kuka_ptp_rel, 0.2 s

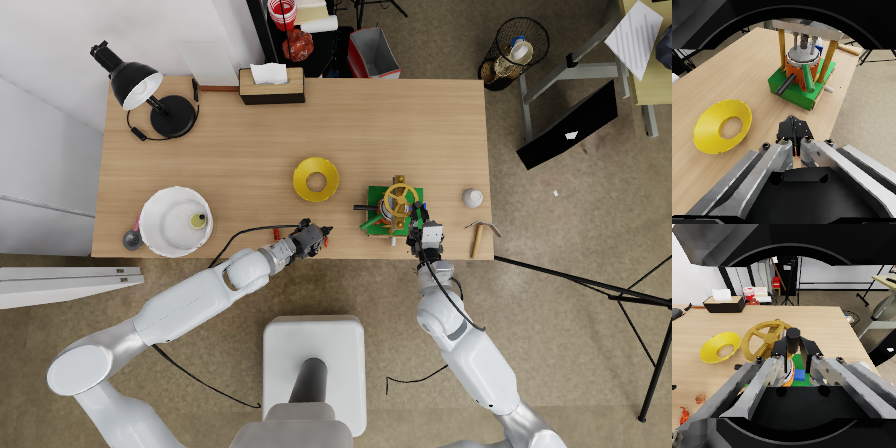R joints 8 15 -33 113 102 -26 38, 630 -332 259, 90 4 -44, 4 -100 -1, 19. L joints -43 -58 84 -95 -102 23 -1, 585 -96 160, 41 -65 -64, -85 -53 0, 3. Camera 474 -110 1127, 13 0 -99, -2 -100 0

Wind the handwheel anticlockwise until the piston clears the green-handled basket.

R: PTP_REL {A1 0.53, A2 2.34, A3 -0.05, A4 -3.44, A5 -1.28, A6 -0.98, A7 -1.27}
R: GRIP(0.1)
L: PTP_REL {A1 0.47, A2 -3.25, A3 -0.78, A4 0.11, A5 -2.42, A6 -0.70, A7 -3.91}
L: GRIP(2.7)
